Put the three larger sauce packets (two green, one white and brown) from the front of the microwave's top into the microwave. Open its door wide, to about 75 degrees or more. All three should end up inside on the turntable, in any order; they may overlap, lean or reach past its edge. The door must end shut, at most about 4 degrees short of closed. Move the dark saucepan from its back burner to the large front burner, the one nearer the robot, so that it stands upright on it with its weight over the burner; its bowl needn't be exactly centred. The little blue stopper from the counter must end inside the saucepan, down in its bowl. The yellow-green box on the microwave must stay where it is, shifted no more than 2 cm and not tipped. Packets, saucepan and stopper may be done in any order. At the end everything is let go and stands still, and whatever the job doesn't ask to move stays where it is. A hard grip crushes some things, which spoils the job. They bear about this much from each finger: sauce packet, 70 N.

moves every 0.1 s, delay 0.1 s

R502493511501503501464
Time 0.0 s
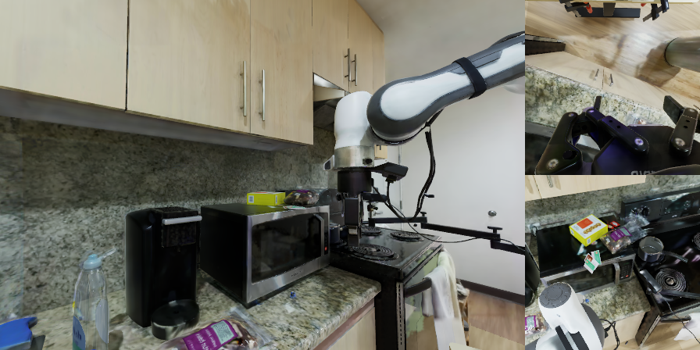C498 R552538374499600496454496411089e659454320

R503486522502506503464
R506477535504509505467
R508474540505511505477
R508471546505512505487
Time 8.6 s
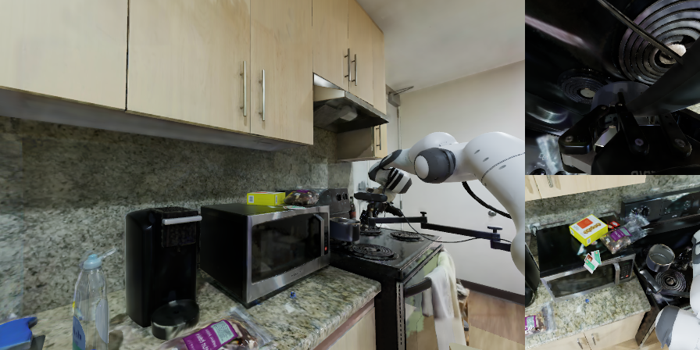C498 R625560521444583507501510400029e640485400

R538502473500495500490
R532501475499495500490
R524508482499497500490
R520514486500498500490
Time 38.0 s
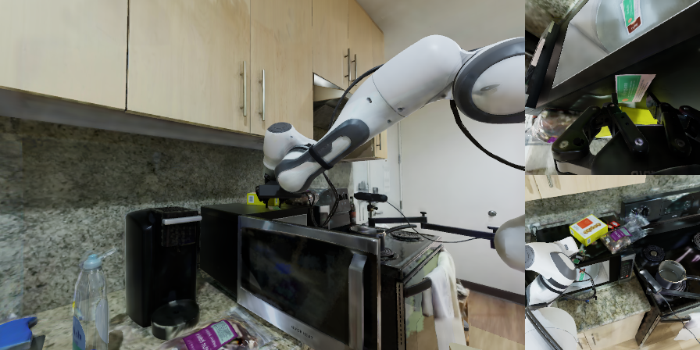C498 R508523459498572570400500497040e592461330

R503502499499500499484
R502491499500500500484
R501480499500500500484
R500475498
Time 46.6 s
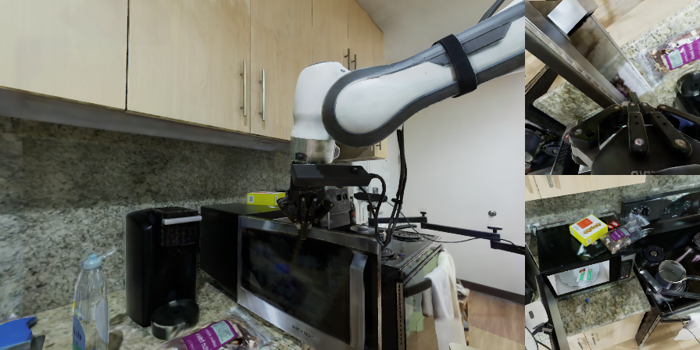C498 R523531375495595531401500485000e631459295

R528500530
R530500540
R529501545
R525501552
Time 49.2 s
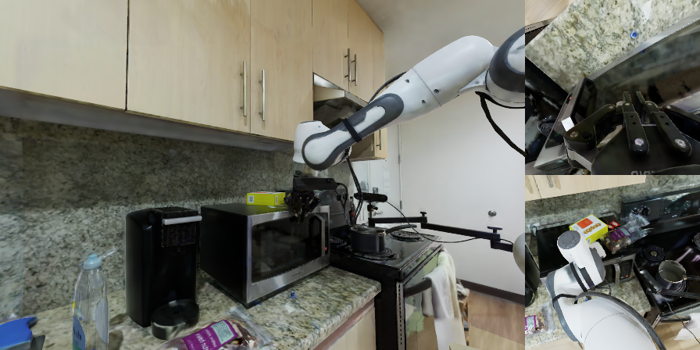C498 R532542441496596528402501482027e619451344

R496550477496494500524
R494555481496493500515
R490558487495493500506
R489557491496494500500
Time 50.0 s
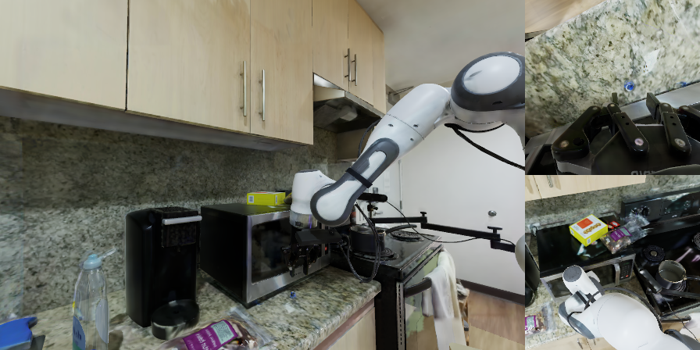C498 R527581430495598517406501466046e617457363

R497510500e494504505
R498503500e495500498
R498499499
hold
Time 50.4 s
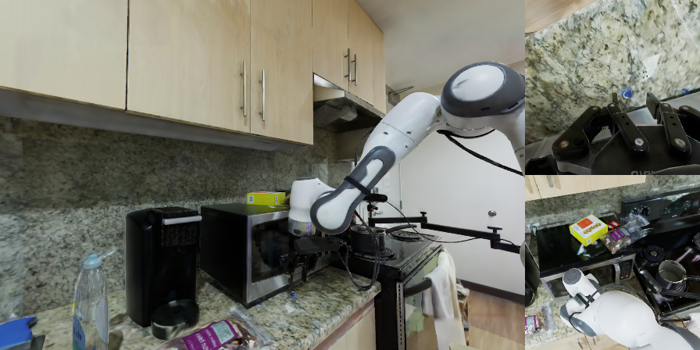C498 R526584430495598517406501466046e615458366

hold
hold
hold
hold
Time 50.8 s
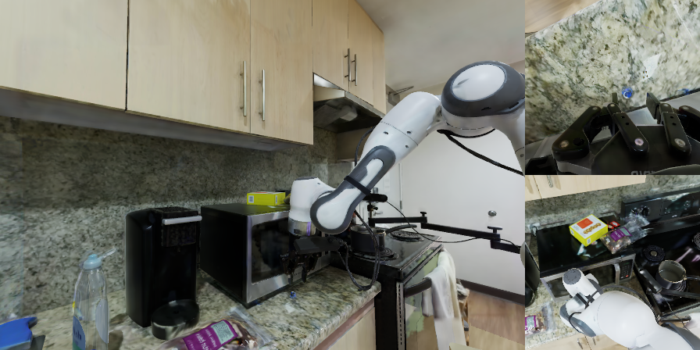C498 R526584430495598517406501466046e615460368

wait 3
R499514506499498500500
R497528511499497501500
R494533515500498501488
R493525515501499501488
R495509507501500499460
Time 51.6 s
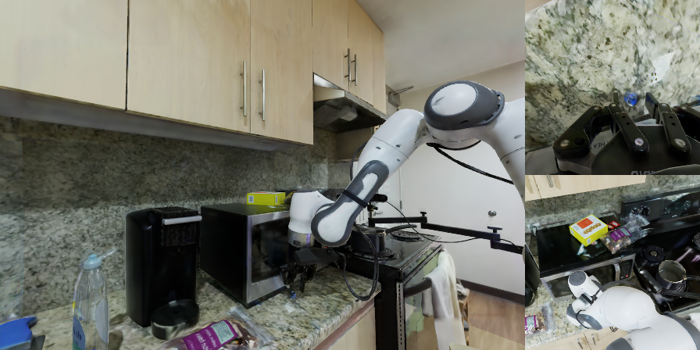C498 R525596435493599515407499463034e613464375

R499501502501501499466
R501499500501501499467
R501499501501500500477
R504489495500500500484
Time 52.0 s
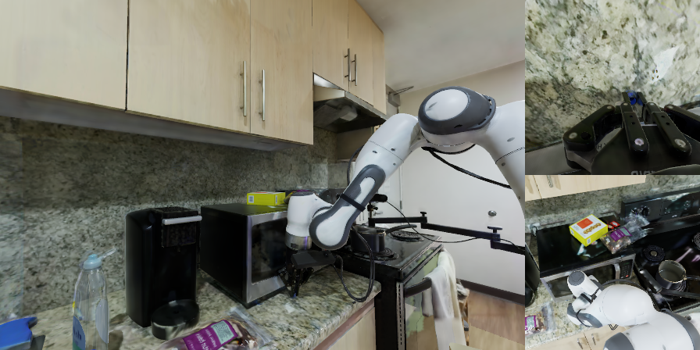C498 R524596435493599516407500463017e613464374

R507478490500500500484
R509473487500500500484
R509477488
R505491494
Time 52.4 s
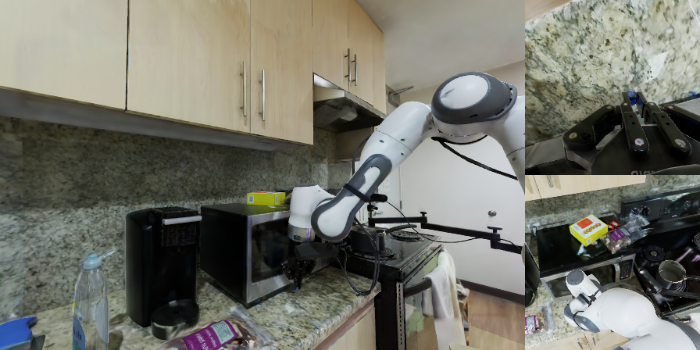C498 R527587431493598516407499463017e615460369

R502498499
hold
hold
hold
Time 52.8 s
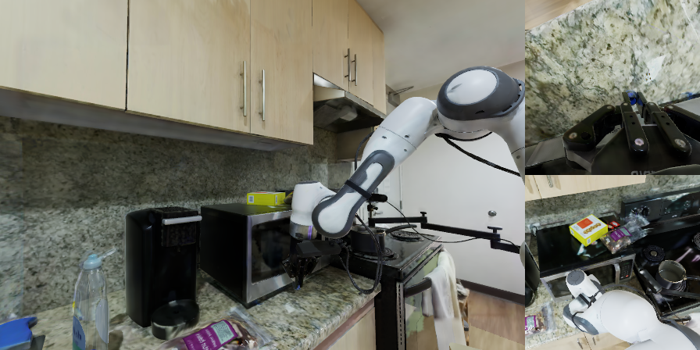C498 R527587431493599516407499464017e616459367

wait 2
R506487502
R512474505501502500490
R520456507
R521450505501502500490
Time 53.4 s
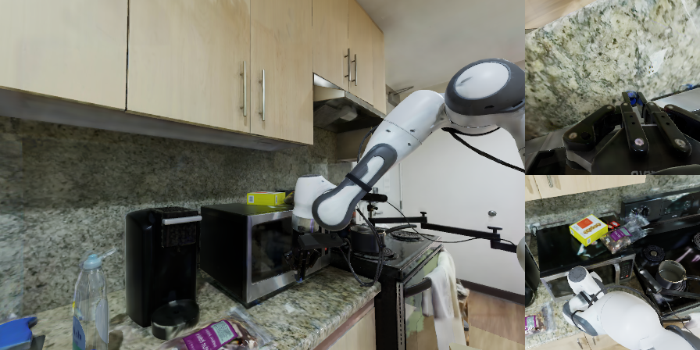C498 R531577434493598517406500465017e617456359

R524445507500503500490
R525444508500503500490
R525443509500503500490
R524443509501503500490
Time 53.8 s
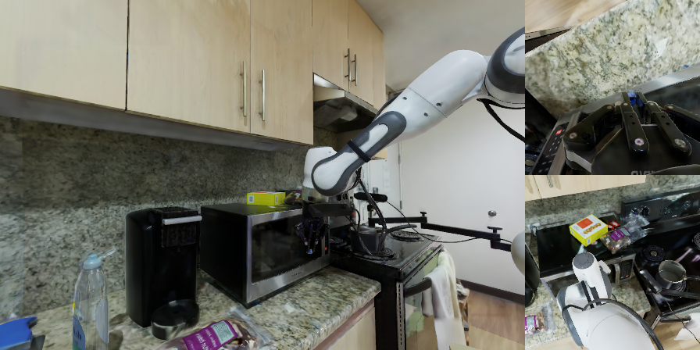C498 R542550439495598520404501471017e620451339

R525443509500502500490
R524443510500502501490
R527445514500503501490
R529448517500503500490
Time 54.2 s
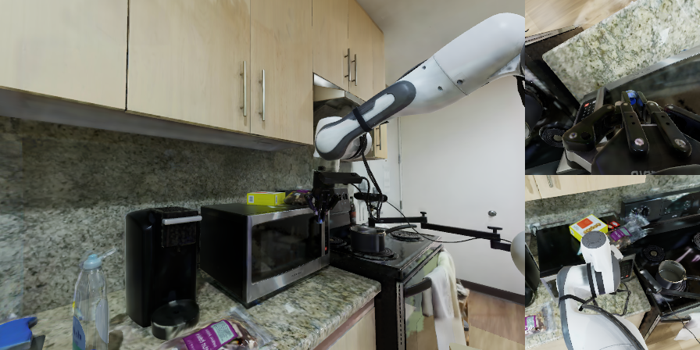C498 R554526444495598521403501475017e621450330

R534455523500504500490
R536458528499504500490
R540469535499504500490e510498523
R540476540498504500490
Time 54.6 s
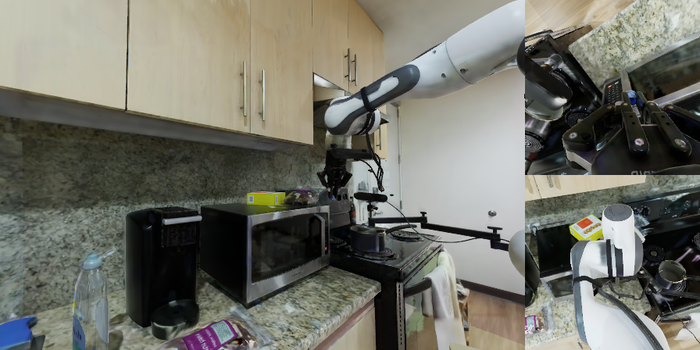C498 R570510458497598521402501482017e623450335

R541488545498504500490
R541492545498504500490
R541499545498504500490
R541504545498504500490
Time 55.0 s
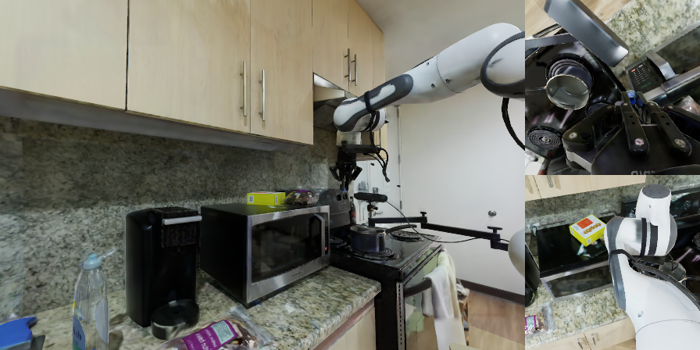C498 R586507475498598519401501488017e627451348

R540514544498504500490
R541519542498504500490
R540528537498503500490
R538533534499502500490
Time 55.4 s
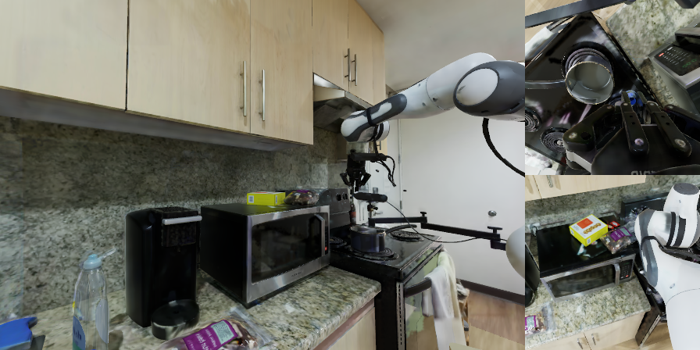C498 R606518495499599515400500495017e631456365

R534542527499502500490
R532546523499502500490
R527544516
R522541512500501500490
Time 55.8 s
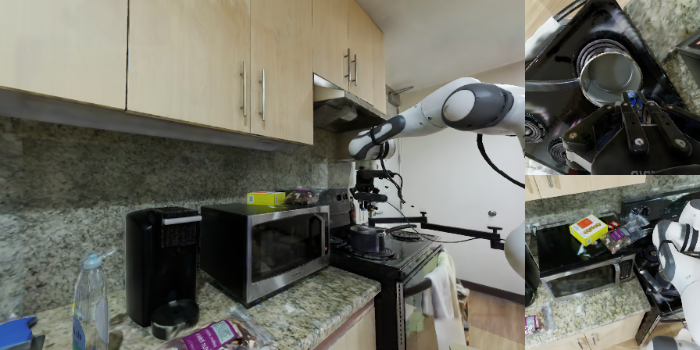C498 R618536503500599513400500498017e635460374

R515530507
R511522506499500499490
R505509503
R501501502
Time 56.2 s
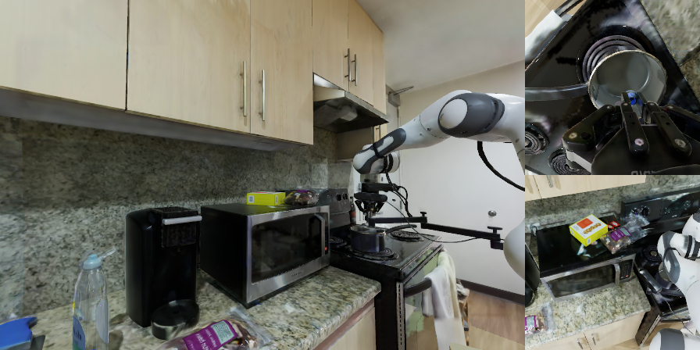C498 R623546505501599512400501498017e637462378

R499497500
hold
hold
hold
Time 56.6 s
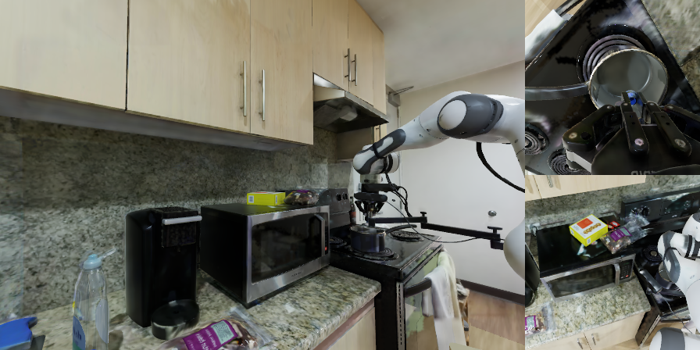C498 R623545505501599512400501498017e637463379

hold
R500513502
R499526504
R499542508
R499547510
R500544508
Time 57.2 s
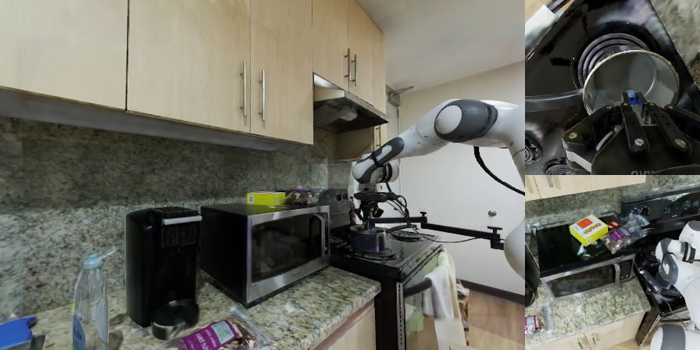C498 R623560507501599512400501498017e637466383

R500538507
R500527505
R499521504
R500510502501500500520
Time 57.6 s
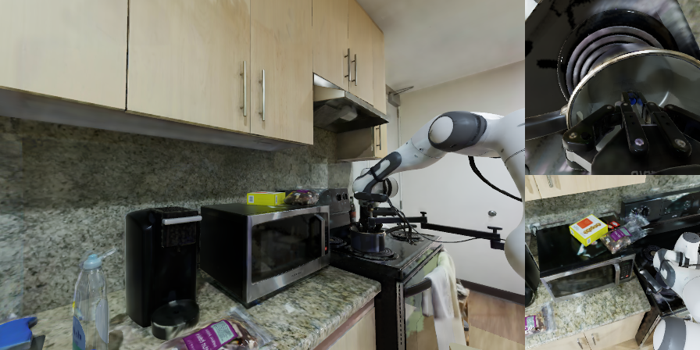C498 R623574509501599512400501498017e638470388

R500501501501500500520
R501497500500500500520
R500499499500500500511
hold
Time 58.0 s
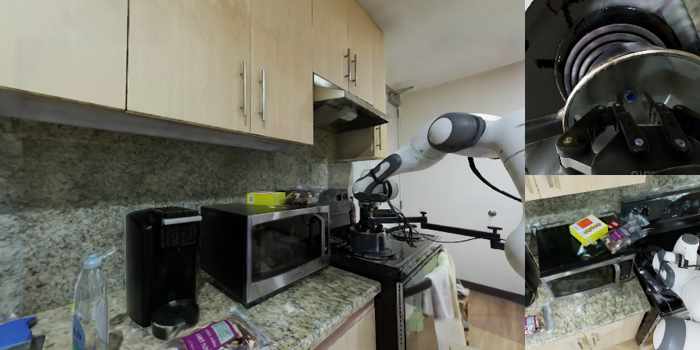C498 R623574509501599513400501498037e638470388

hold
hold
hold
R500485499
R500471497
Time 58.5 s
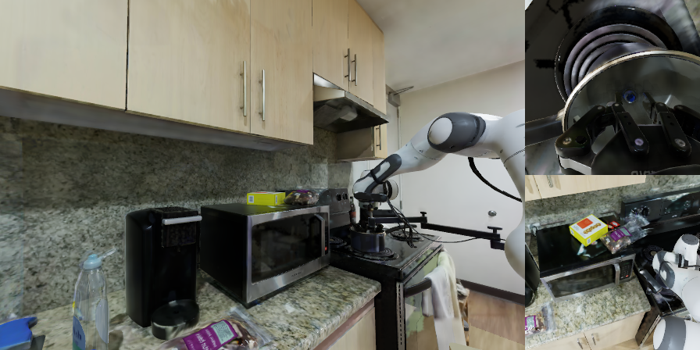C498 R623571510501599513400501498037e637468386

R500452493
R499446491
R499448493499500501519
R499453494499500501519
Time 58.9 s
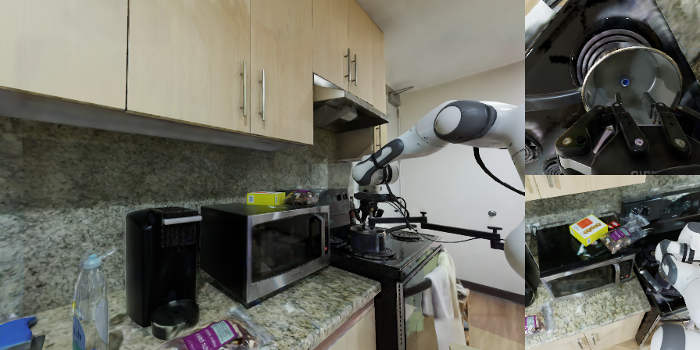C498 R623550507501599513400501498039e637464381

R500466497499500500516
R500475497499500500507
R499490499
R500498500
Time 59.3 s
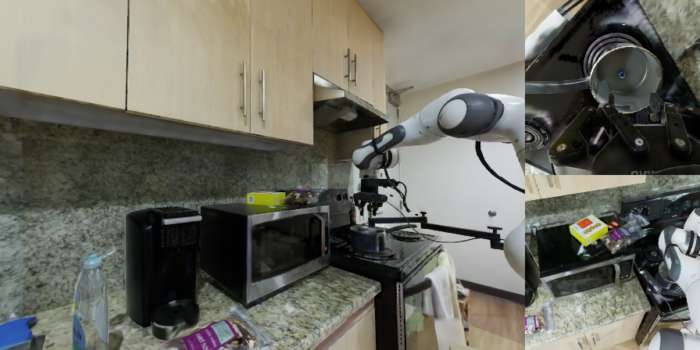C498 R623539506500599512400501499056e636462378

R500502500
hold
hold
hold
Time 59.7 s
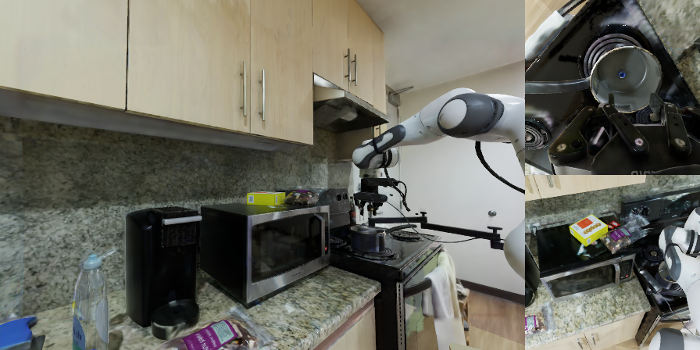C498 R623539506500599512400501498056e636462378

hold
hold
hold
hold
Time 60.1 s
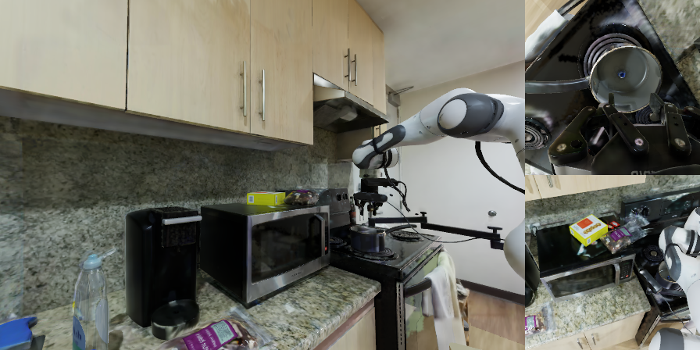C498 R623539506500599512400500498056e636462378

hold
hold
hold
hold
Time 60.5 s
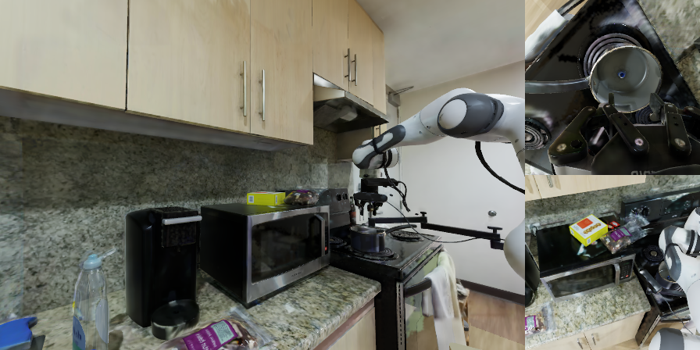C498 R623539506500599512400500498056e636462378

hold
hold
hold
hold
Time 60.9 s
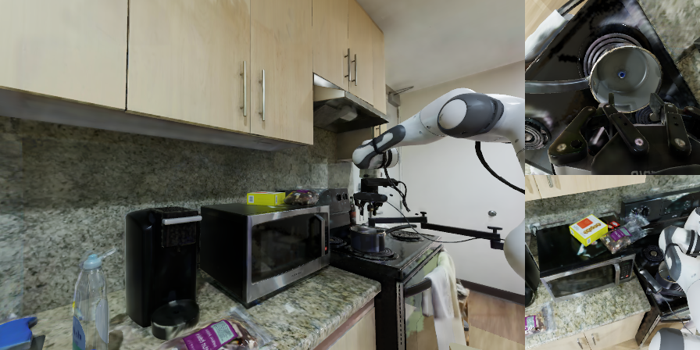C498 R623539506500599512400500498056e636462378

done
